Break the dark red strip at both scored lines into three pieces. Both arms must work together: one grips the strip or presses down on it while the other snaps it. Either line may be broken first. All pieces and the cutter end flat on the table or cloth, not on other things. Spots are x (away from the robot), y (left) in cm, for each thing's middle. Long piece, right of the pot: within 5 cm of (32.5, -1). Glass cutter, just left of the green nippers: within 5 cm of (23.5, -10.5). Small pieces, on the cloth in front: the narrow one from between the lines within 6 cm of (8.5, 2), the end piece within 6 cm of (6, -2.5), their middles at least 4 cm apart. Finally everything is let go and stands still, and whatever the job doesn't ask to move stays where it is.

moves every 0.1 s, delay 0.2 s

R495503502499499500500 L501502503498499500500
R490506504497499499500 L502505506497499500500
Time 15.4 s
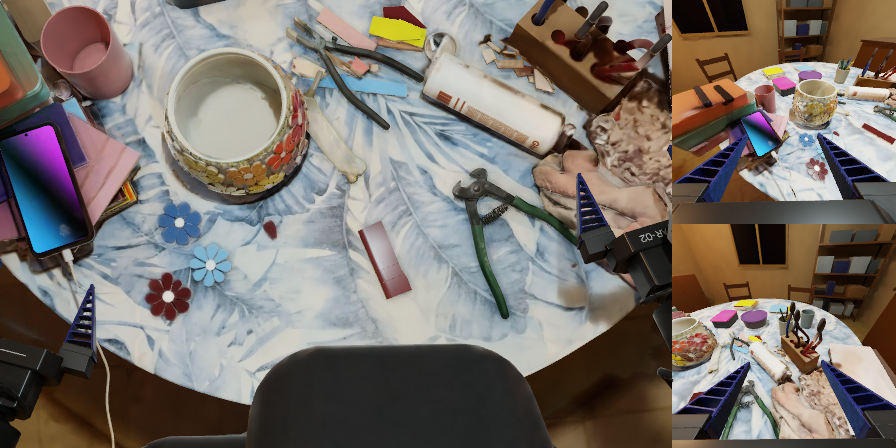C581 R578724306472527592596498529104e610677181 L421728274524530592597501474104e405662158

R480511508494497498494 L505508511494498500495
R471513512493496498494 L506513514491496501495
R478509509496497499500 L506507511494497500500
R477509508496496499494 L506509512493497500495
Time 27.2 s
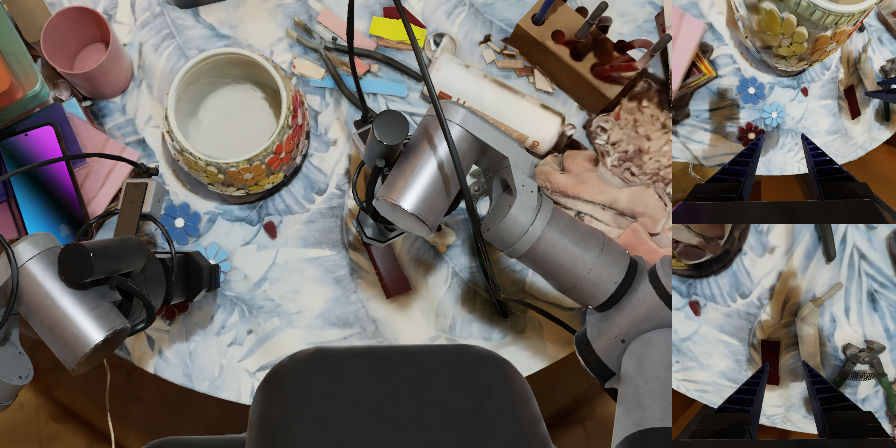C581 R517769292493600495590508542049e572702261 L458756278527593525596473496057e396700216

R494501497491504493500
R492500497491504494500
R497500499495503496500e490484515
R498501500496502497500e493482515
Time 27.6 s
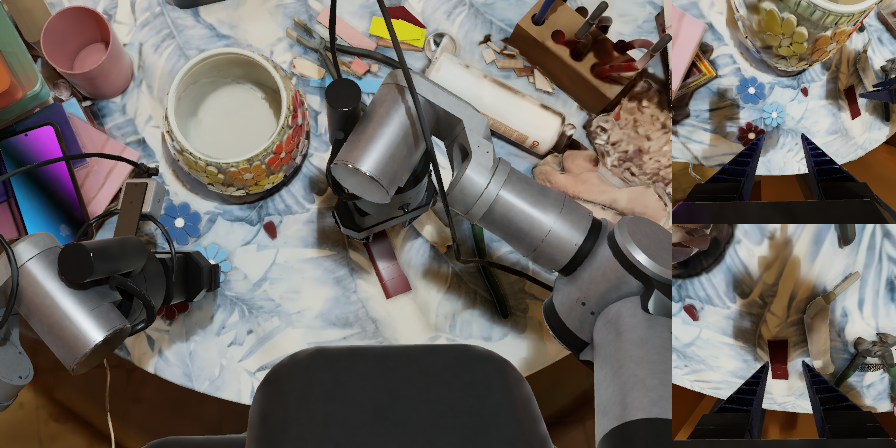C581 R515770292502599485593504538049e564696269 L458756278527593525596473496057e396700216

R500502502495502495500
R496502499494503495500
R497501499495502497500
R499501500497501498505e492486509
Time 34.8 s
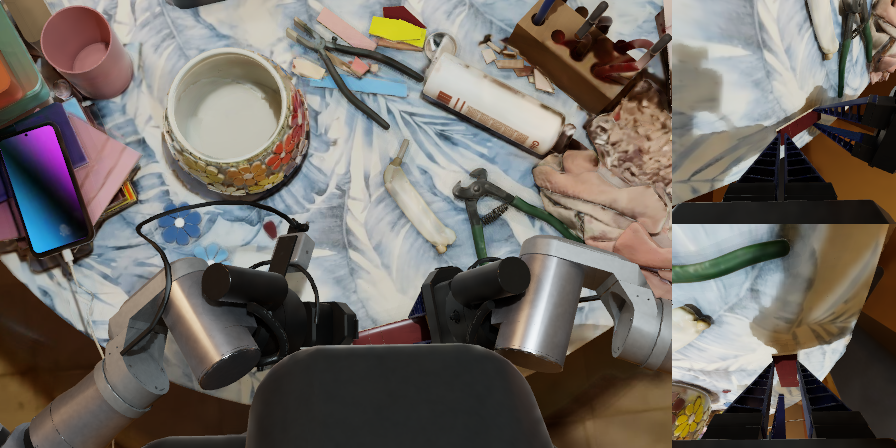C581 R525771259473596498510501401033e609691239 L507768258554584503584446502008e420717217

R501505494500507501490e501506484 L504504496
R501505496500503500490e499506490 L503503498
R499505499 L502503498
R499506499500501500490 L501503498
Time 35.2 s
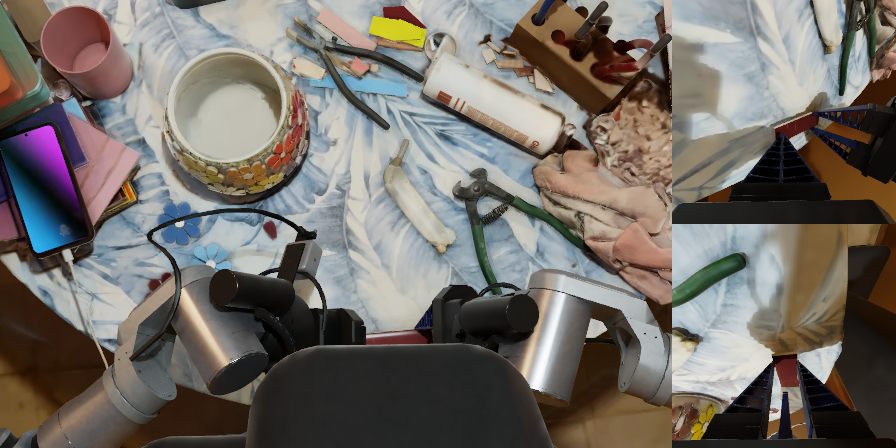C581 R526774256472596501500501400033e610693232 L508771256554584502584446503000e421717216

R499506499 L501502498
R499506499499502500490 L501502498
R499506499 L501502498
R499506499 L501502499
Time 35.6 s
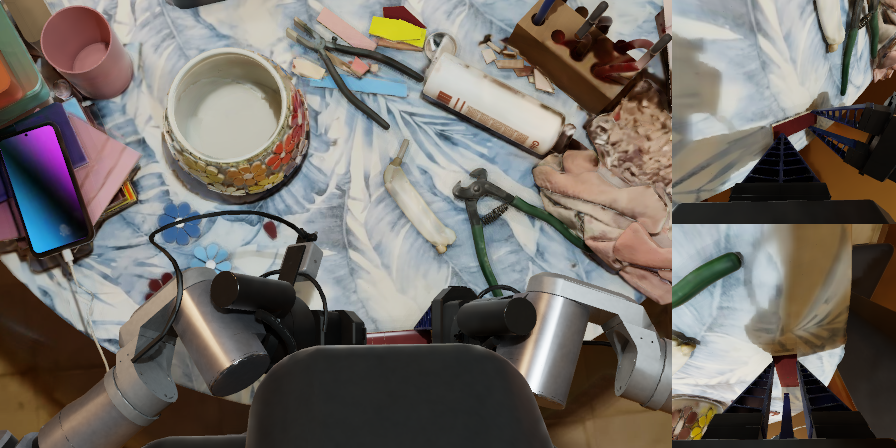C581 R526776256472596501498501400033e609694231 L508772256554584502584446503000e421717215

R499504499 L501502499
R499502499
hold
hold
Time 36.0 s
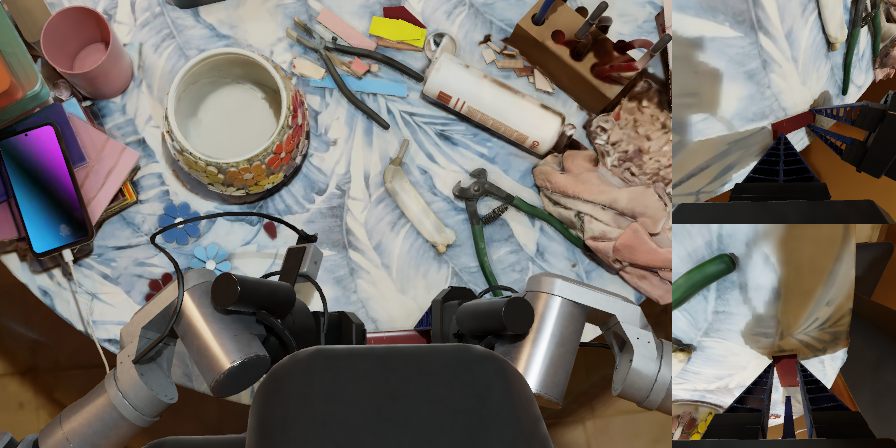C581 R526777256473596501498501400033e609695231 L508772255554584502584446503000e421717215

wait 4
L501502499
L502505498
L503508498
L503509498
L501507499
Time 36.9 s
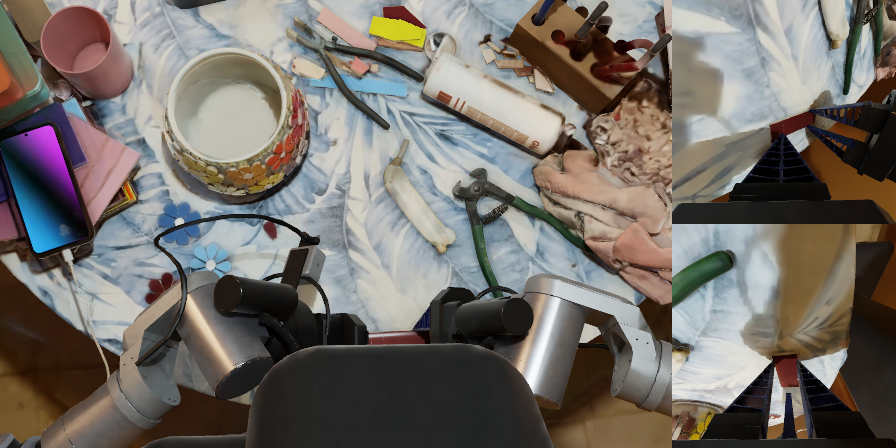C581 R526777256472596501498501400033e609695231 L509774255555584502584445503000e422718215

L500505499
L500503500
R500499500500500498490 L499503499
R500495500500500491490 L498503499
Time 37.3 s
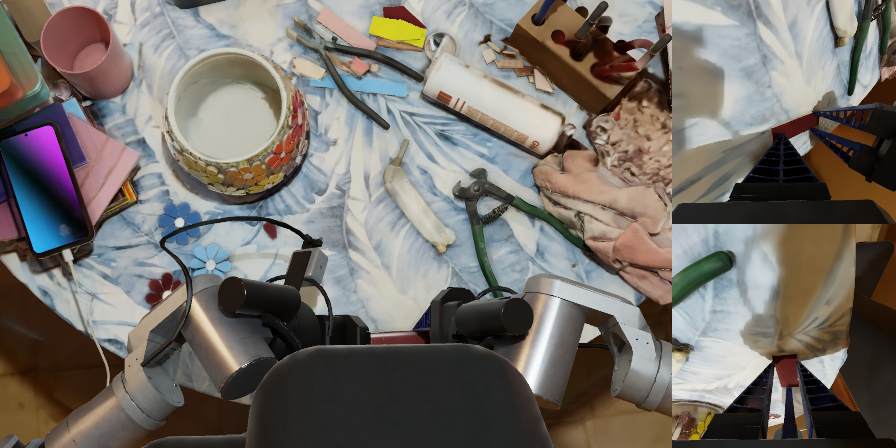C581 R526777256472596501498501400033e607696232 L510776255555584502584445503000e422718214

R499492500500499486490 L498503499
R497489500500499483490 L497503499
R497488500500499482490 L497503499
R495488501501498484490 L497503499
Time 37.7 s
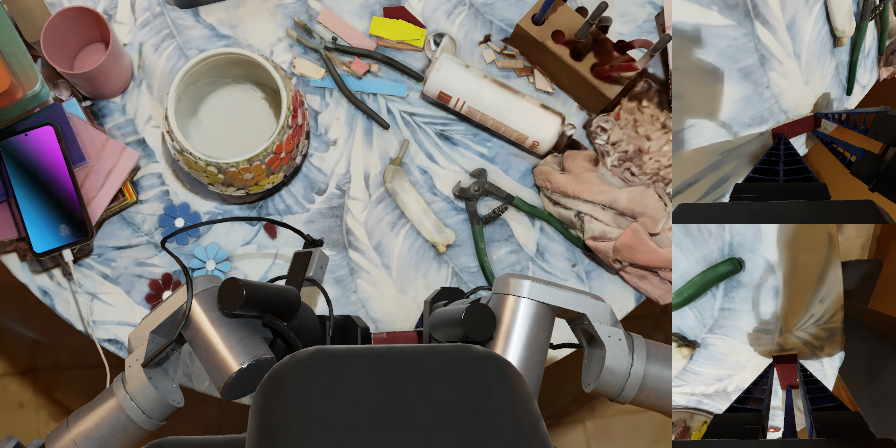C581 R526775256491600501497501400033e600701237 L510776255555583502583445502000e422718214

R494490501501499486490 L497503499
R495494500500499492490 L497503500
R497495501e494490524 L497503500
R498494500500500499490e500485525 L497503499
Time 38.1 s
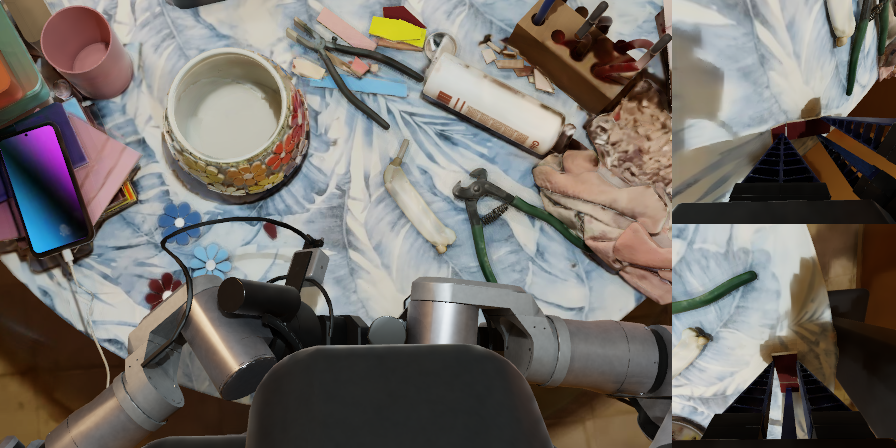C581 R526772256511599502498503400033e587706247 L510776255555583502583445502000e422718214

R499494501 L497502500
R500495501 L497502500
R501495501e504487514 L497502500
R503495501e505483518 L498502500
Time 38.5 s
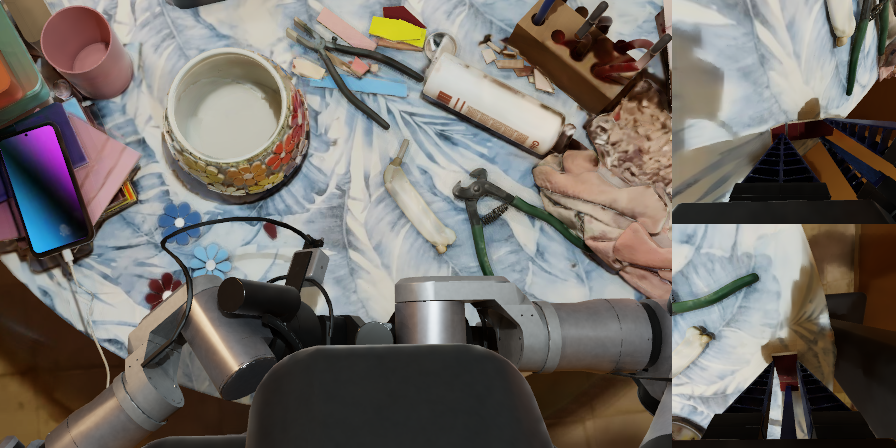C581 R526770256512599502498502400033e586702253 L510776255555583502583445502000e422718214

R504495502 L498501499
R503497501 L497501499
R502499501e500496505 L498502500
R502499501 L498502500
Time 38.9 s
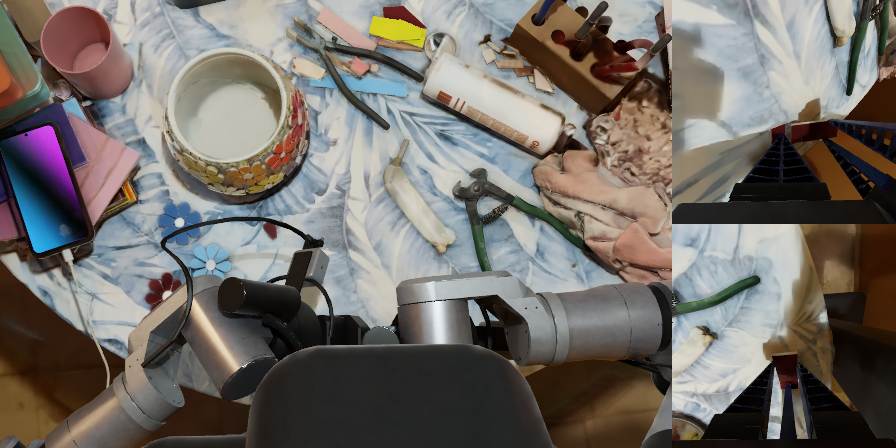C581 R526769256511599502499502400033e587699257 L510776255555583502583445503000e422718214

R502499501 L498502500
L498502500
L498501500
L498501500
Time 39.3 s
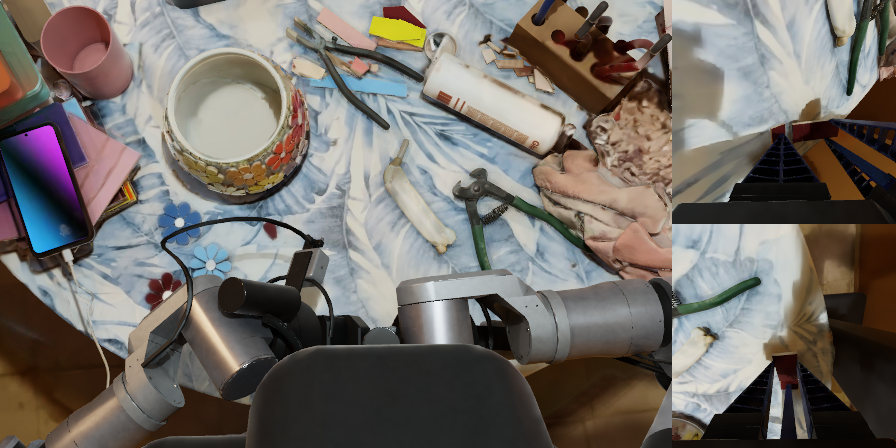C581 R527769256512599502498502400033e588698258 L510776255555583502583445503000e422718214

L498502500
R499499506500500503490 L498497500
R499499511500500506490 L498493500
R496499520501500511490 L496486504
R492500525500500516490e529480493 L494481509
R484505524500501516490e520488492 L488486519
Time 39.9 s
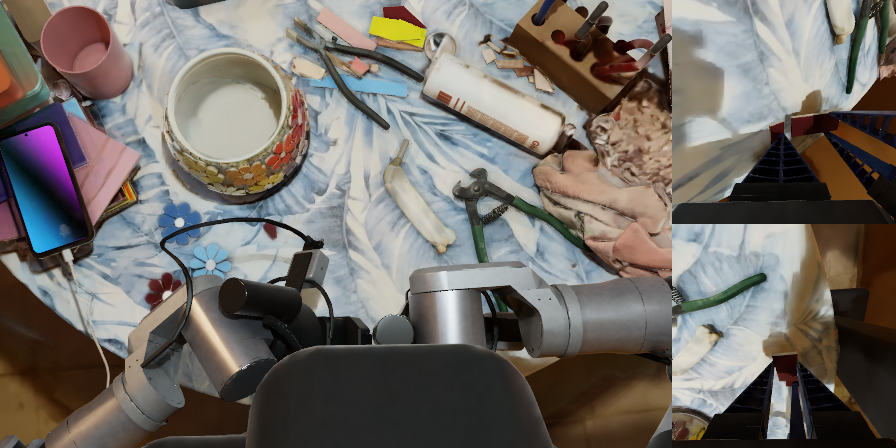C581 R525768260502600502499502400033e592695257 L510774254555584501584445503000e422718215

R476511521501502515490 L484492526
R473514513500501514490 L480498529
R475516510500501512490 L481500528
R484515506500501507490 L486507520
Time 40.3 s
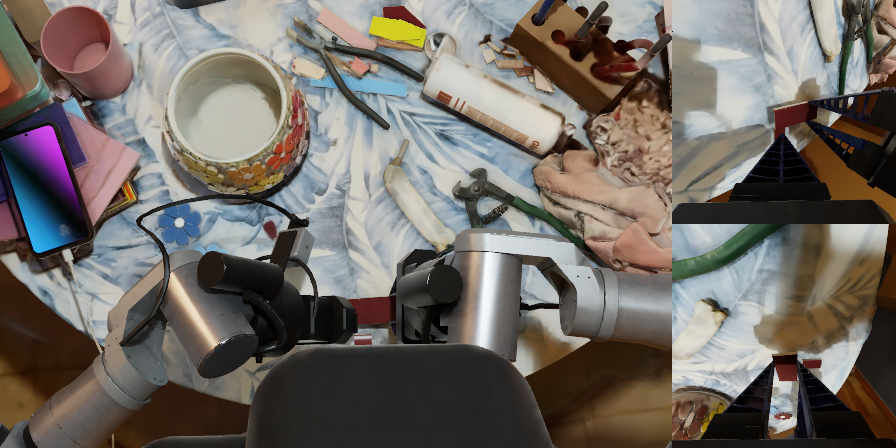C581 R515772268479598502499502400033e598693254 L504769262555583501583445503000e419716219

R494514503 L491512514
R498510501 L496514505
R500507499 L497513503
R500503500 L499509501
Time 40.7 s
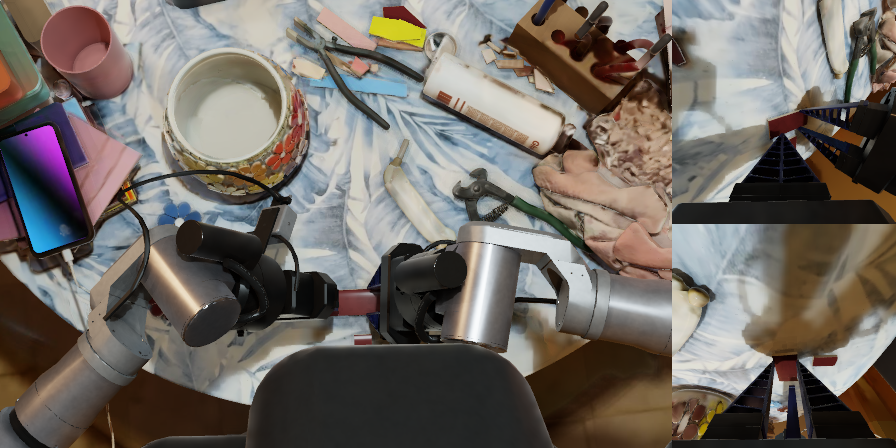C581 R511776269473596502497501400033e597695252 L500774268555584502584445503000e418715222

R500502500 L500505500
L499503500
R501500500500500499490 L498503500
R501498500500500492490 L498504500
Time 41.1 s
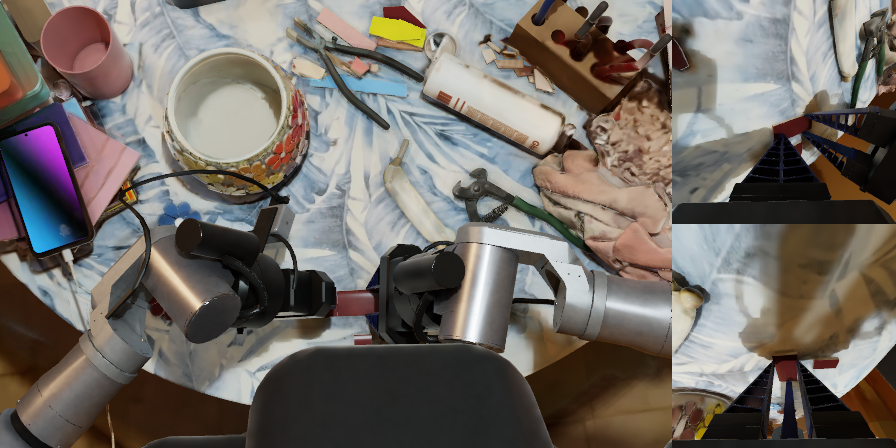C581 R511777269472596502497501400033e595696253 L500776268555584502584445502000e418716222

R500495500500500485490 L498504500
R498493500500499482490 L497504499
R498492500500499482490 L496504499
R497492500500499483490 L496504499
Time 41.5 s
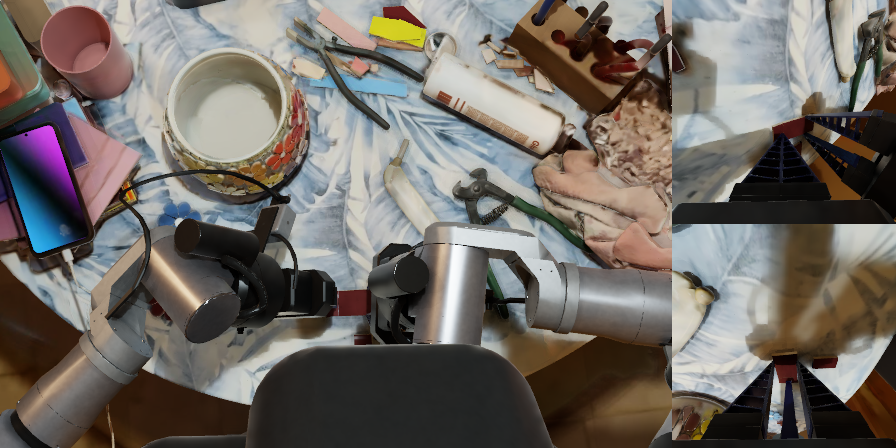C581 R511775269490599502497502400033e586698258 L500776268555583502583445502000e418716221

R495492500500499485490 L496504499
R496493500500499492490 L496503499
R498494500500500497490 L496503499
R499496500e497488512 L496503499
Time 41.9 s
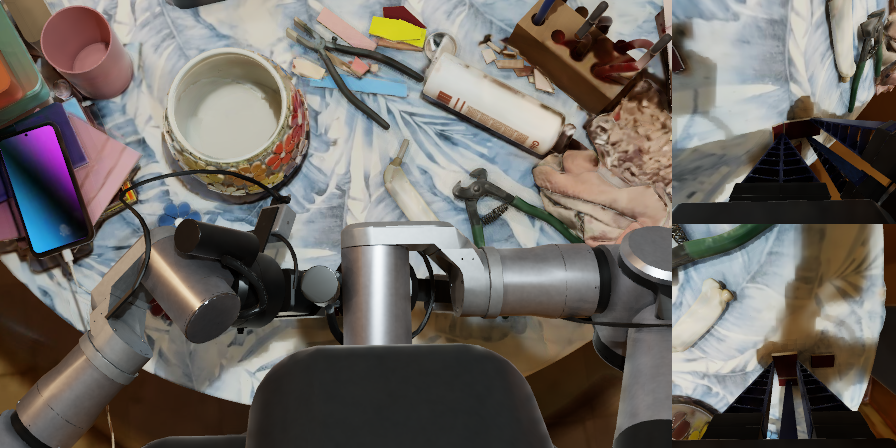C581 R511773269511599503499503400033e573698265 L500776268556583502583444502000e418716221

R499496500e500485513 L497502499
R501496501 L497502499
R502496500 L497501499
R504497500 L497501499
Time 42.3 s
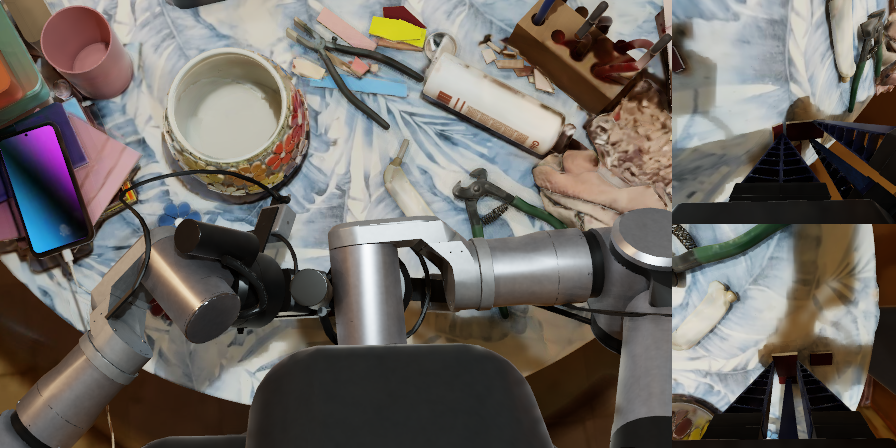C581 R511771269512599503498503400033e571695269 L500776268556583502583444502000e418716221

R503498500e502490507 L498501499
R501498501e501491507 L498501500
R501499501 L498501500
L498501500
